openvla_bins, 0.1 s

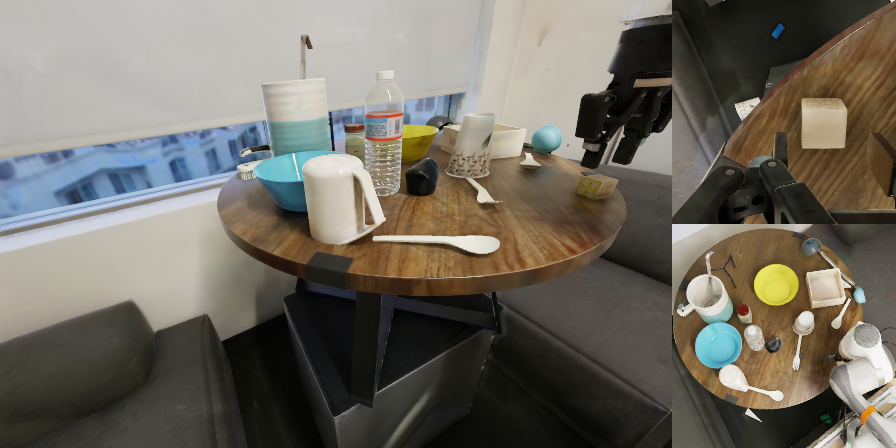R 407 -96 399, 7 87 48, -98 15 -13, 54. Camera 191, -7 -88 -48

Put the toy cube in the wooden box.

128 131 130 128 128 128 154
